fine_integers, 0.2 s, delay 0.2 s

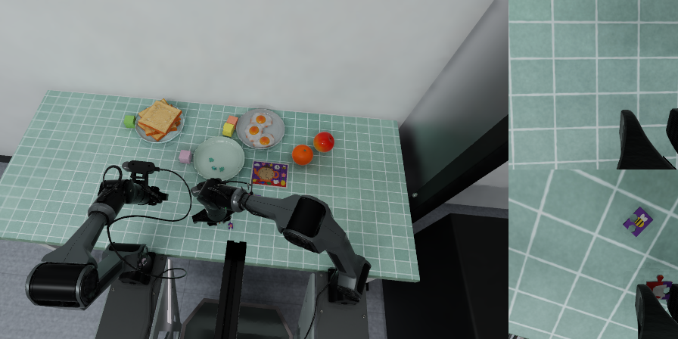R 150 84 38, 0 0 -100, 38 -92 0, 18. L 194 300 81, 34 0 -94, -1 -100 0, 27. Camera -153 -37 979, 46 3 -89, 9 -100 2
14993,8447,3825,-30781,-6145,-83,1764,19433,29968,8103,30951,-208,5361,2744

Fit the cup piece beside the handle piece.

17714,4508,4556,-29117,-11983,-55,1624,19435,29961,8109,30953,-217,5364,2816
